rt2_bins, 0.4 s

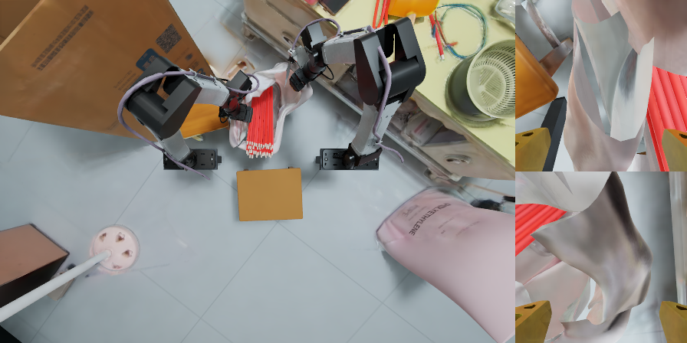R 331 -142 349, 8 14 -99, 65 -76 -6, 74. L 184 127 343, -7 -6 -100, -20 -98 7, 75. Camera -3 -1 1176, -6 5 -100, 0 -100 -5

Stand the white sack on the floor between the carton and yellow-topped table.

0 119 132 198 128 126 128 10 114 126 196 127 128 129 10
